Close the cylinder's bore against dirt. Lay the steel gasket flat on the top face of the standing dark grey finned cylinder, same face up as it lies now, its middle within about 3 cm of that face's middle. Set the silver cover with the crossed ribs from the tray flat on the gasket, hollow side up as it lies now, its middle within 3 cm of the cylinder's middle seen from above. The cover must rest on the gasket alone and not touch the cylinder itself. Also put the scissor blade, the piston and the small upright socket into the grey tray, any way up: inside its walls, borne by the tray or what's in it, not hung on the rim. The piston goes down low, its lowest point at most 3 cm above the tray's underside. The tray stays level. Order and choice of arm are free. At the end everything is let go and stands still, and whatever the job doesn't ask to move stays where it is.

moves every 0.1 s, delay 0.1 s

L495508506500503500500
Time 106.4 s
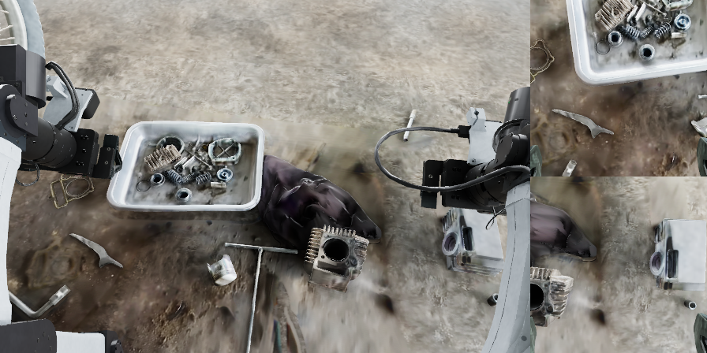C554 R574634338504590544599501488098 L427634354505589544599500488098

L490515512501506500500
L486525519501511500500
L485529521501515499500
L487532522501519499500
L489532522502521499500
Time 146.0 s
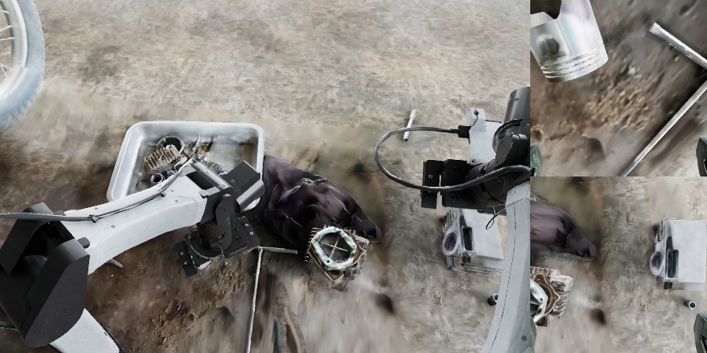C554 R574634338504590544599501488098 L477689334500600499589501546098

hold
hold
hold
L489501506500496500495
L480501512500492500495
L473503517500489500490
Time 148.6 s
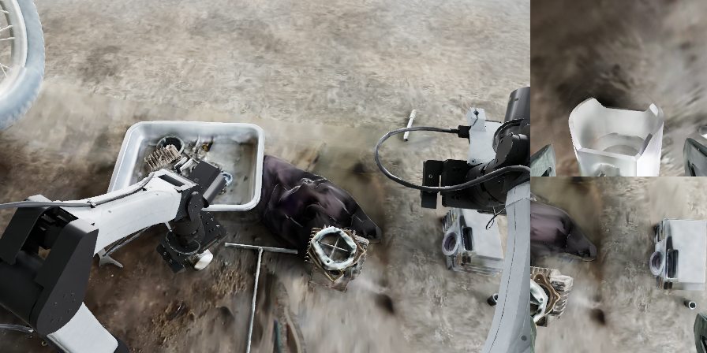C554 R574634338504590544599501488098 L464702342501600501576499565081

L500505499
L500503500
hold
hold
hold
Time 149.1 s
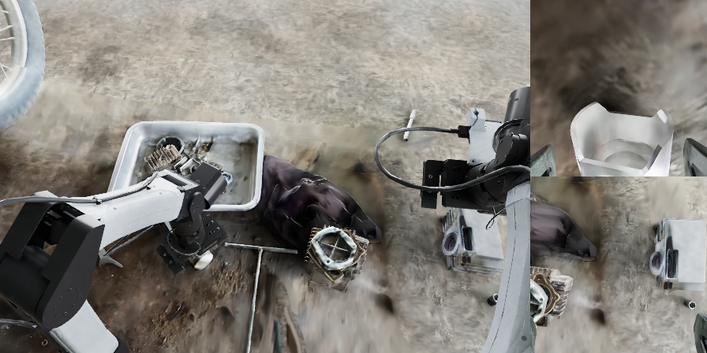C554 R574634338504590544599501488098 L463703342499600499576501565081

hold
L501499501500500500495
L501499501500500500495
L501499501500500499490
L501499501500500499490
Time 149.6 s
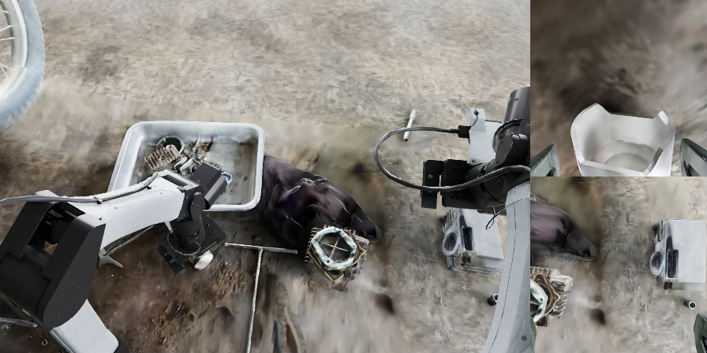C554 R574634338504590544599501488098 L463703341499600499577502564074

L501499501500500499490
L502499501500500499490
L502499501500500499490
L502499501501500499490
L502499501500500499490
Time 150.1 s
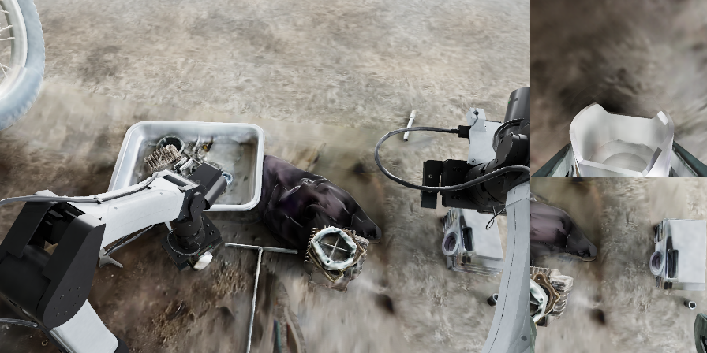C554 R574634338504590544599501488098 L463703342499600499577501564055

L501499500500500500490
L501499500500500500490
L501499500500500500495
L501499500500500500495
L502495503502500499495
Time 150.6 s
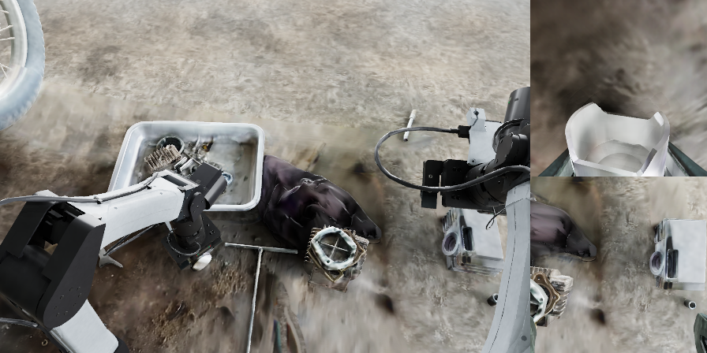C554 R574634338504590544599501488098 L463703342499600499577501564051

L503492506503499498505
L505486509505499497500
L507482511507500496500
L504473512506501496500
L500465512505501497500
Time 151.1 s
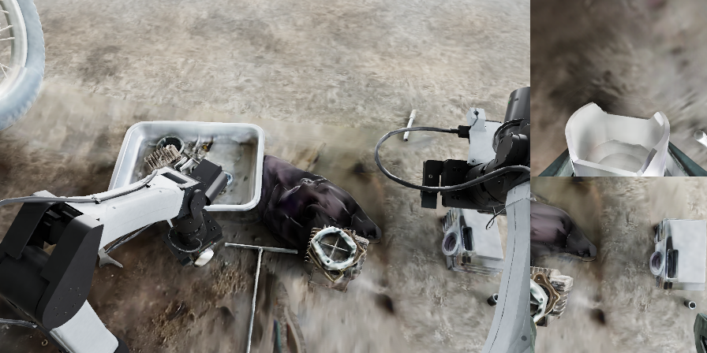C554 R574634338504590544599501488098 L464701344501600502577498564051

L496459516504505497500
L491458521504507497500
L487461526504510498500
L486464528503513498500
L485470531502515499500
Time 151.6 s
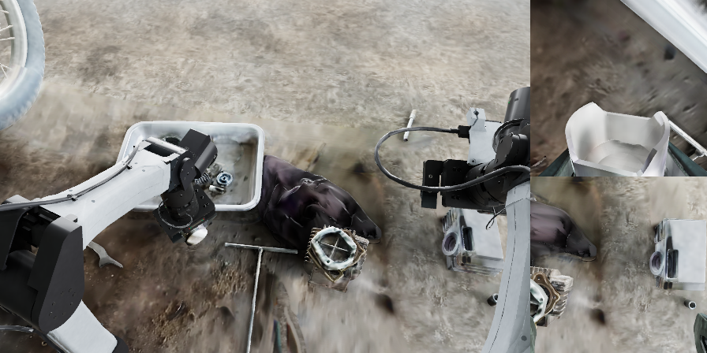C554 R574634338504590544599501488098 L461687351502600504580496559051

L483477533501516500500
L482485534500517500500
L482488535499518500500
L482493536499518501500
L482497536499518501500
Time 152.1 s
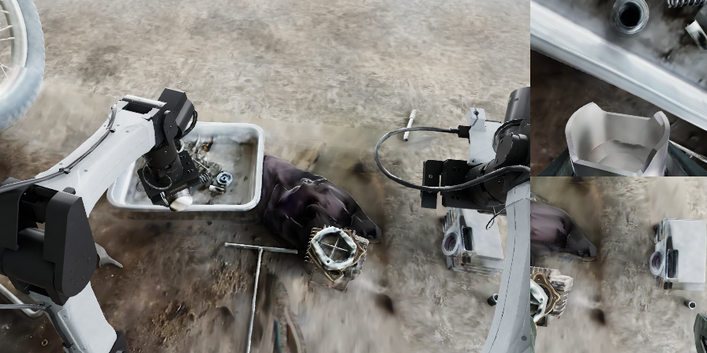C554 R574634338504590544599501488098 L454678365502600504589497545051

L481504534499518501500
L479508533499517501500
L480515526498516501500
L481520520498515501500
L483527512498514501500
